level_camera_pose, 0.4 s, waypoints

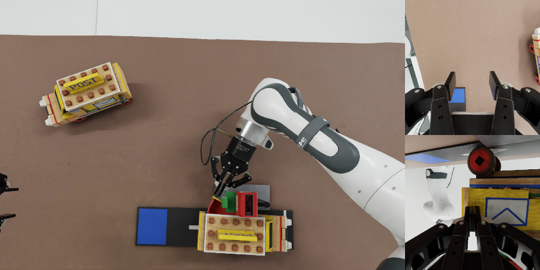R 64 765 -44, -45 25 -86, 89 -1 -46, 9. L -400 587 -57, 0 100 0, 2 0 100, 52. Camera 878, 2 99 15, 100 -2 0
R516691239455525414589499454009 L400647236500600500502500600052

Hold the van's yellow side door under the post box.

R529691243418526449553500415000
